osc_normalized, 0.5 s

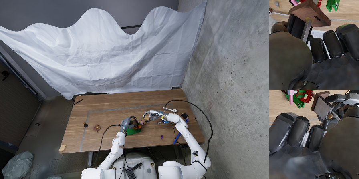R 468 -140 250, -40 72 -57, -91 -28 29, 43, tips -73 -139 221, -72 -193 222, -31 -144 124, -10 -148 121, 4 -150 111. L 489 -43 182, 27 -66 -70, 93 38 1, 57, tips -58 129 229, -57 199 230, -23 143 133, -4 147 129, 11 154 118. Camera -90 -40 1311, 67 -1 -75, -6 -100 -3

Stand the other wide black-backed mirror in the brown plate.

[0.000, 0.000, 0.000, 0.000, 0.000, 0.000, 0.06, 0.000, 0.000, 0.000, 0.000, 0.000, 0.000, 0.000, 0.000, 0.000, 0.000, 0.000, 0.000, 0.000, 0.000, 0.000, 0.000, 0.000, 0.001, -0.001, -0.009, 0.000, -0.49, -0.017, -0.033, 0.001, -0.014, 0.031, 0.000, 0.000, 0.000, 0.000, 0.000, 0.000, 0.000, 0.000, 0.000, 0.000]
